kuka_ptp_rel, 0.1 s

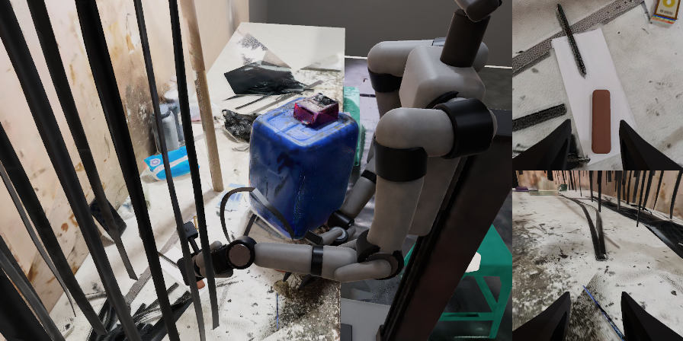R joints 16 19 -50 -76 -14 -33 -8, 249 170 80, 42 91 -7, 91 -41 6, 41. L joints 7 13 1 -98 -28 28 -56, 518 172 85, 47 -48 -74, -72 -69 -1, 40. Camera 229 766 920, 15 -77 -62, -98 -19 0

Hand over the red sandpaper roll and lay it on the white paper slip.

R: GRIP(42.4)
L: GRIP(40.0)
